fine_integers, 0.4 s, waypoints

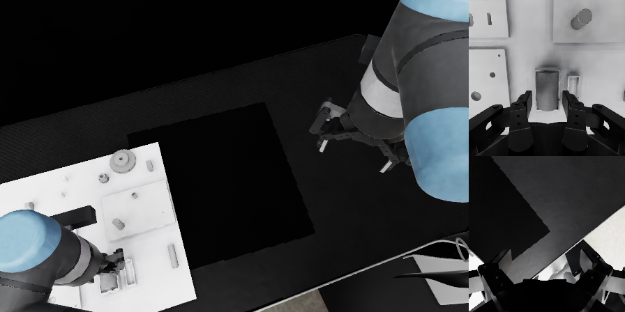R 323 -247 301, -3 0 -100, -66 -76 1, 85. L 333 217 64, -1 0 -100, -3 -100 0, 40. Camera 159 -1 775, 42 -14 -90, -32 -95 0
32338,-24660,30149,29373,-10968,-394,8493,33263,21741,6395,-31395,397,134,3980

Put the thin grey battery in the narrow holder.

32333,-24658,30140,29373,-10968,-398,8492,33153,13612,7231,-31422,293,41,2767
